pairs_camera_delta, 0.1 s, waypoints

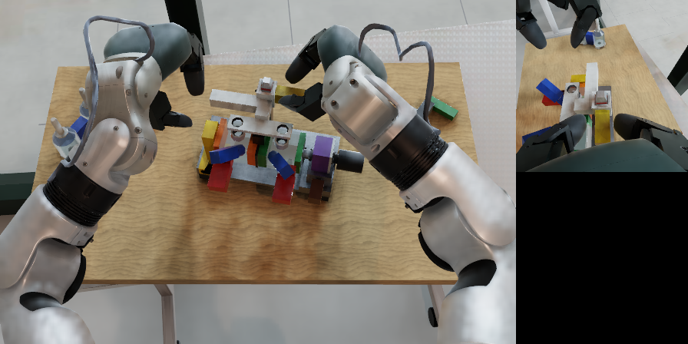R 38 -101 692, -72 20 66, 23 -83 50, 28, tips -26 59 124, -24 94 121, -53 37 50. L -76 -78 664, 41 54 74, 25 -84 48, 35, tips 20 58 120, 22 101 117, 49 35 46. Camera 803, -3 -46 -89

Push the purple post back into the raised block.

R: position x=+11 y=+0 z=-11 rotation rx=-1.1 ry=+0.1 rz=+0.3 grip=+10 thumb thumb_x=+0 thumb_y=+0 thumb_z=+0 middle middle_x=+0 middle_y=+0 middle_z=+0 | L: position x=-28 y=+11 z=-18 rotation rx=-0.9 ry=+5.0 rz=+0.9 grip=+7 thumb thumb_x=+0 thumb_y=+1 thumb_z=+0 index index_x=+0 index_y=-1 index_z=+0 middle middle_x=+0 middle_y=+0 middle_z=+0
